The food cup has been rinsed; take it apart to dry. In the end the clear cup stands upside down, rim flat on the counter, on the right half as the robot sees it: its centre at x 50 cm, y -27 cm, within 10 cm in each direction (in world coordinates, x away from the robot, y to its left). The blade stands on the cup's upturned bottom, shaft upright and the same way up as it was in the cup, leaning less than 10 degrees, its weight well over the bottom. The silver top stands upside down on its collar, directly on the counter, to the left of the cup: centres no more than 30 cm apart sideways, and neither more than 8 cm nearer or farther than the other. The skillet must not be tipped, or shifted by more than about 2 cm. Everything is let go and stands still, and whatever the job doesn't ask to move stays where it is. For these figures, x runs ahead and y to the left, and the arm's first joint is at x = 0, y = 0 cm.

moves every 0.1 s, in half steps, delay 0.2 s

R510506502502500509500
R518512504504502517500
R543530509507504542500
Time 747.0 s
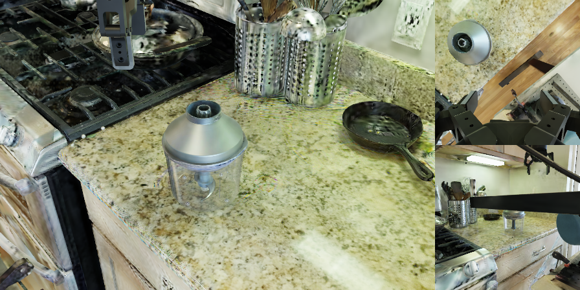C537 R471559371499600499499499400085

R563544513510504568500
R584556518512506588500
R598564519510506604500
R606568521509508612500
R610570522507506618500
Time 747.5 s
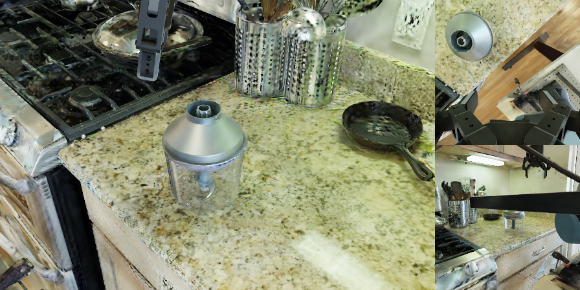C537 R478563373475597503497502400085

R606572529505506620500
R601574534505504622500
R586578549503502621500
R572580563503502621500
R552584583505500622500
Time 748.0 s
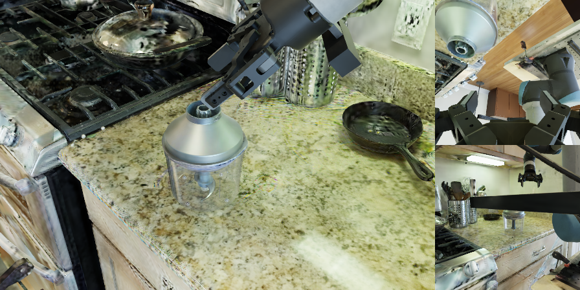C537 R494574377424565507493502400085

R536586600507500620500
R522584605506500614500
R514580605506500606500
R508566588504500585500
R506552569504500566500
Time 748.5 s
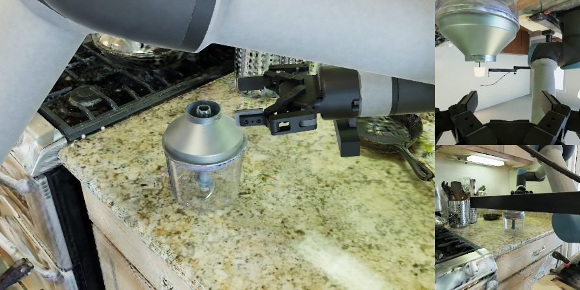C537 R501586389401508508492501400085

R502534546503500544500
R500520529502500527500
R499512516501500515500
R498506508500500508500
R499504504
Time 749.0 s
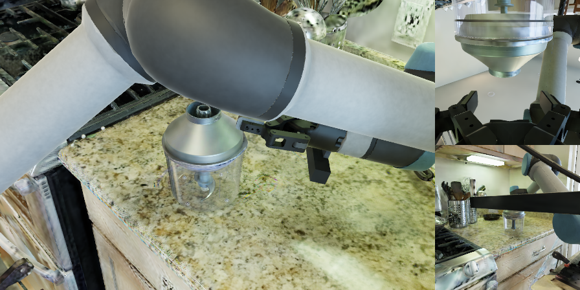C537 R502592398403476508492500400085

R499504504
hold
hold
hold
hold
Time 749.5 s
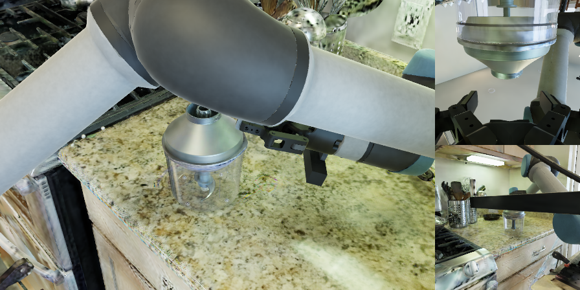C537 R502593399404474508492500400085

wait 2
R492500500
R485502501
R465504503500500500494
R446504505500500500494
R433504506500500498490
R427504507500500498491
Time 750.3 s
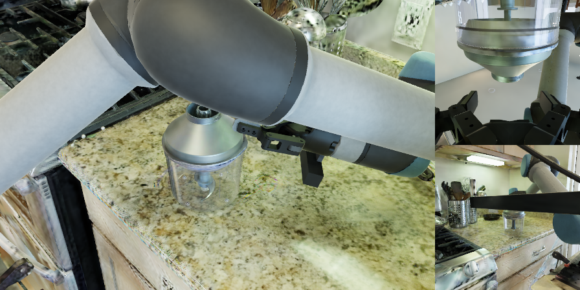C537 R501594399404473508492500400085

R438502505500500498495
R448502503500500498495
R465500501
R478498499
R486496499500500500492
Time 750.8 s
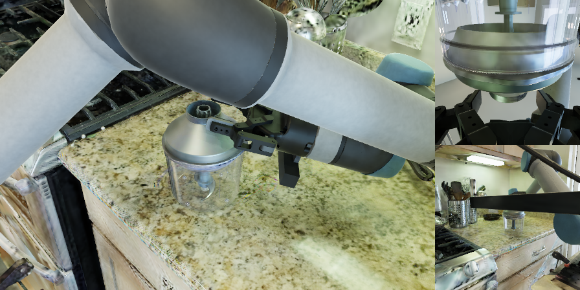C537 R491595400404474508492500400075

R490496500500500500493
R494496501500500500466
R496496501500500500466
R498498500500500500473
R500498500500500500474
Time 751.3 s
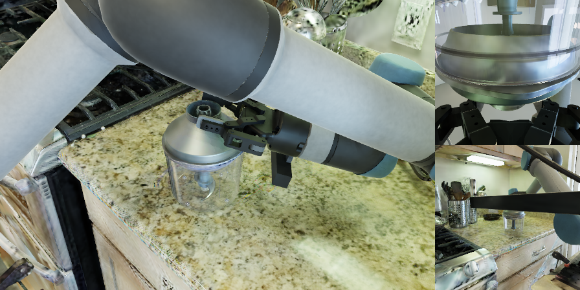C537 R489595400404474508492500400067

R502500500500500500487
R502500500500500500486
R502492500500500500486
R502484500
R502460500
R502438500
R503414497515504497490
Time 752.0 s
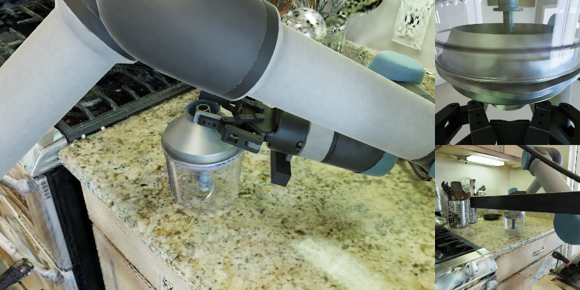C537 R489594400404474508492500400054

R502398490530506494490
R506416473559508484490
R508438455585510475490
R511464439604508471490
R513484429617506468490
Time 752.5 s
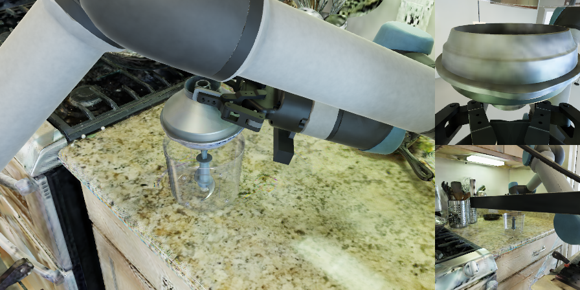C537 R489583399403475507490512401054

R514504425625502470490
R514518423629500472490
R514536423632496477490
R514548425633494481490
R514558425632490485490
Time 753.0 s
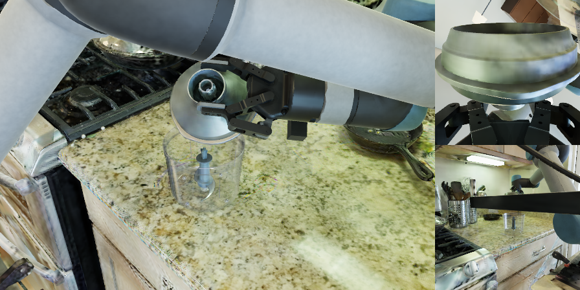C537 R490581390401489499494567426054

R514566425633488490490
R514570425632486494490
R514572427632484496490
R514572427631480498490
R514572427631478498490
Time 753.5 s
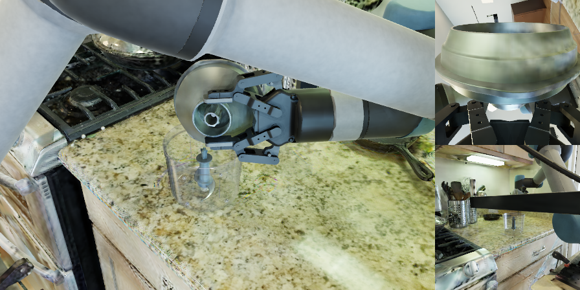C537 R492589379400501490502599487054

R514572427631474500490
R514574427631472501490
R512582433632470506490
R511590439631470510490
R508606453630468514490
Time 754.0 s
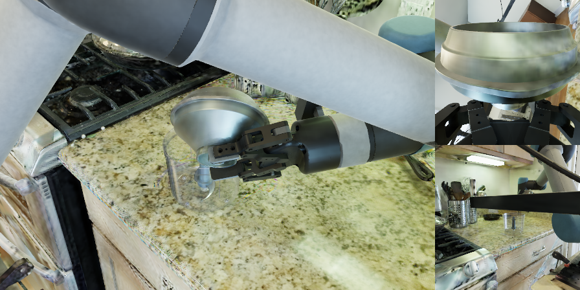C537 R494600368402511483500585553054

R506620462630468516490
R504634472623468516490
R502644480617468519490
R501632486587476515490
R500618490559484511490
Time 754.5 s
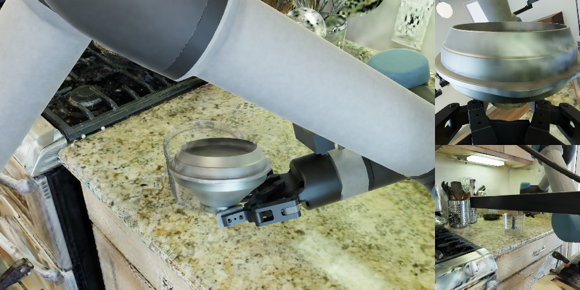C537 R495616362405520477484532593054

R499590494533490507490
R499568496517496506490
R498546498507498504490
R498528498
R498518498
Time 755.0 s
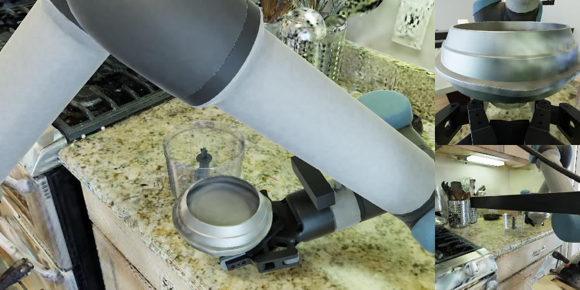C537 R496631361406523475475501597054

R498512498
R498508498
R498506498
R498506498
R498504498
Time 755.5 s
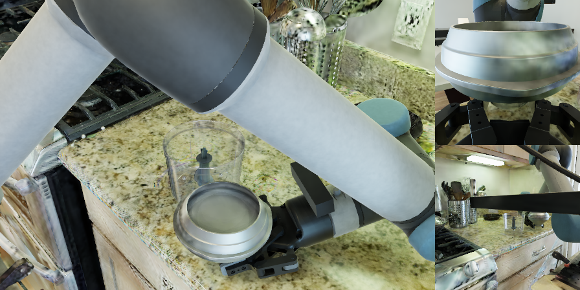C537 R496634361406523475475500597054

hold
hold
hold
hold
hold
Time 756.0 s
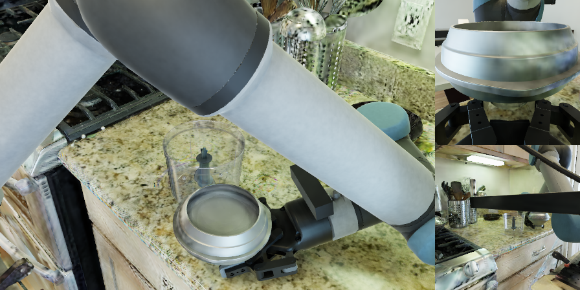C537 R495634360406522475475500597054

R502500500
R502502500
R502504500
R502506500
R500506500
R500506500
R500506500
R500508500
R500508500
R500508500
R500508500
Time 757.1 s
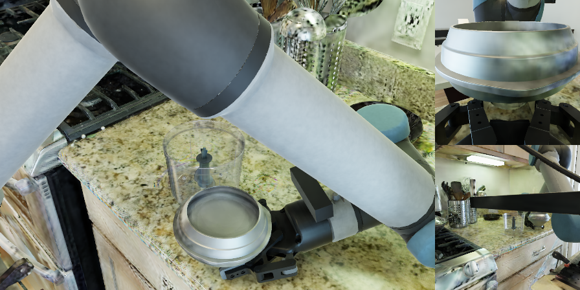C537 R495635360406522475475500597054

R500508500
R500500500
hold
R500498500
R502498500
R503496503
R503496503
R503496503500500500531
R502498502500500500531
R502500500500500500531
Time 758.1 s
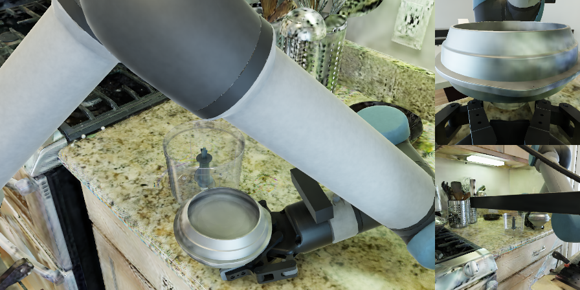C537 R496636360406522476475500597054

R502502500500500500531
R502504500500500500521
R502502500500500500506
R505502503
R511502504
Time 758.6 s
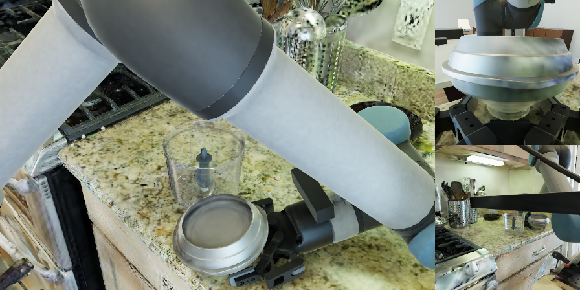C537 R496636360406522476475500597085

R525500507
R537500510
R552498515
R562498517
R567496521
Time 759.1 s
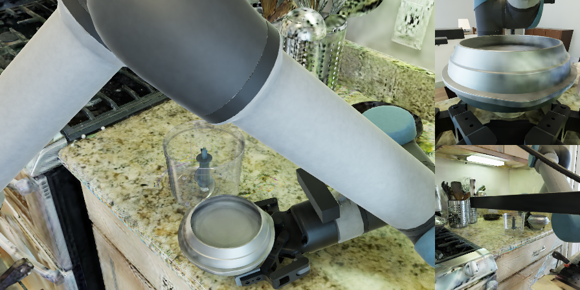C537 R498636361405522476475500597085

R567494521
R552494515
R534496511
R519498508
R509498504
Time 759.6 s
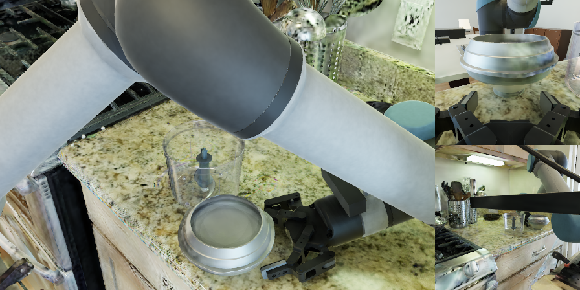C537 R508635363405522476475500597085

R503500503
hold
hold
hold
hold
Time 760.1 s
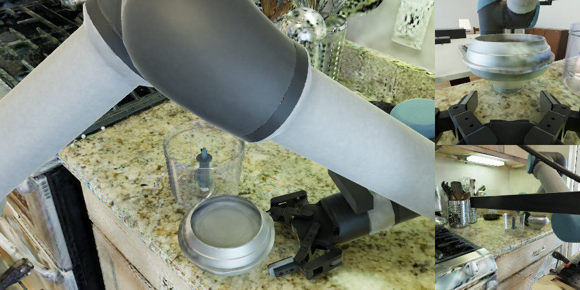C537 R510635364406522476475500597085

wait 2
R506496501503500488500
R512492503507498479500
R531476509512500452500
R548462512517500428500
R550420513515504413500
R548382512510508406500
R527346516500518406490
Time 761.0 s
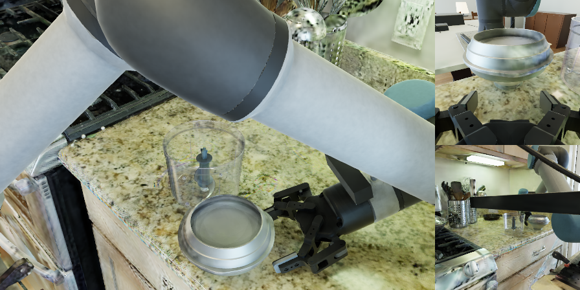C537 R512634365411538477475500597085

R506322520491528408490
R466336546483544406482
R432354569477556405482
R402386595477570405484
R380410611479580408484
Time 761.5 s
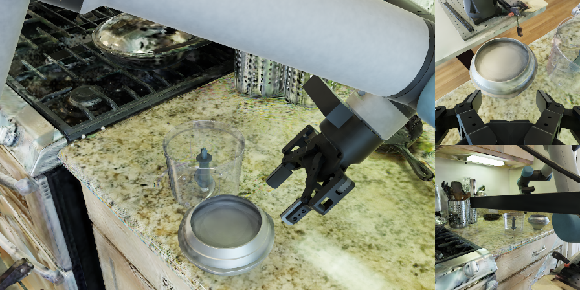C537 R516613368437576483488512599075

R373434626487588409485
R369452633494592413485
R395488627502582423490
R421518620508572434490
R449530593509554451500
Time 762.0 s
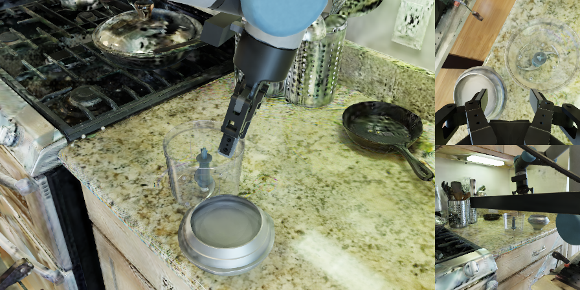C537 R499600385475596492536517592055

R468534573510540465500
R482524545507526479500
R490514527504514489500
R495506513501508494500
R499500506
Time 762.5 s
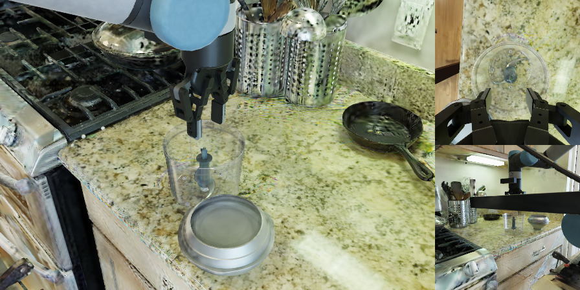C537 R491604399498600499562502578049

hold
hold
hold
hold
hold
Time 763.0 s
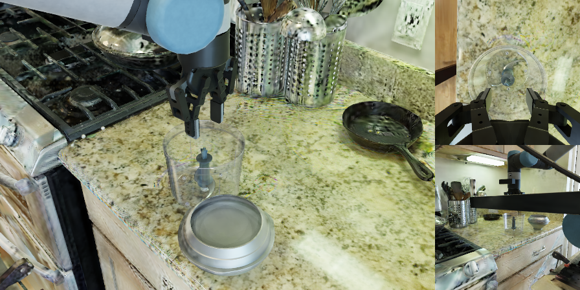C537 R491604400500600500564500577049

R500512498
R500524498
R500558500
R498588500
R498596500
R498596500
R498576500
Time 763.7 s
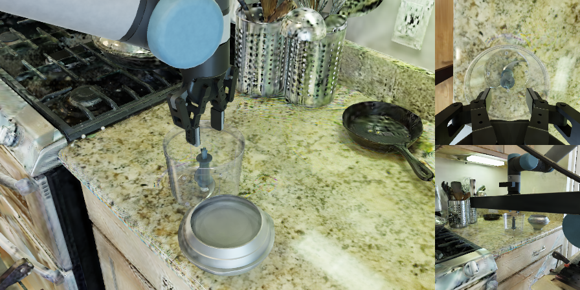C537 R491610400500600500564500577049

R498558500
R498538500
R498524500
R498514500
R498508500
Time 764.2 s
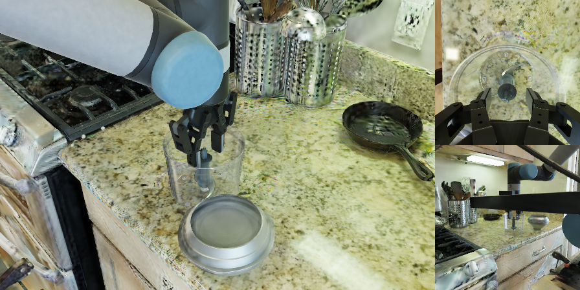C537 R491620400501600500564500577049

R498506500500500500492
R498504500500500500492
R498504500500500500462
R498502500500500500462
R500502500500500500470
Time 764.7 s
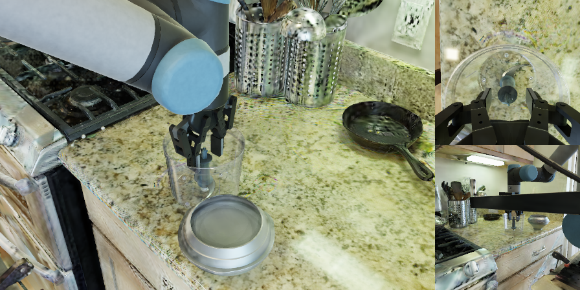C537 R491622400500600500564500577044

R500500500500500500471
R500500500500500500485
R500500500500500500485
R500500500500500500485
R500490500
R500482500
R500450498
R502416500
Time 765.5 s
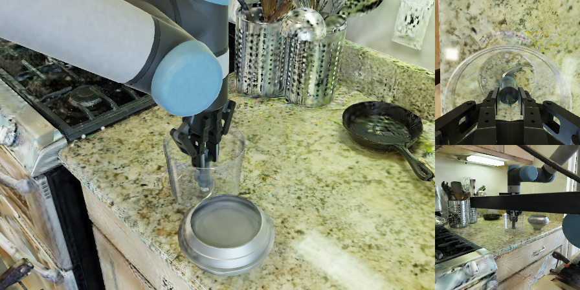C537 R491622400500600500564500577025

R502374500
R502342500
R495334505502504498490
R488336510502508498490
R453372537502528498490
